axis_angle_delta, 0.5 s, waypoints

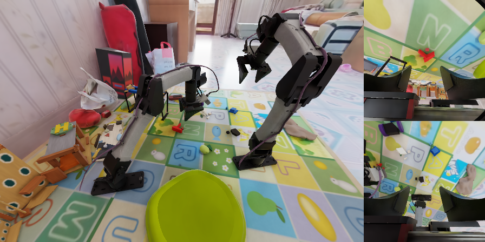R 278 -347 294, 45 3 -89, 1 -100 -3, 87. L 289 -20 111, 3 -4 -100, -99 -10 -3, 86. Camera -300 100 550, 76 -14 -63, -17 -98 0

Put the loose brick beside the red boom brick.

right position: 0.0 0.0 0.0; gripper: 8.7
left position: -0.2 0.2 -0.4; rotation: 0.89 0.45 0.00 1.2; gripper: 8.7
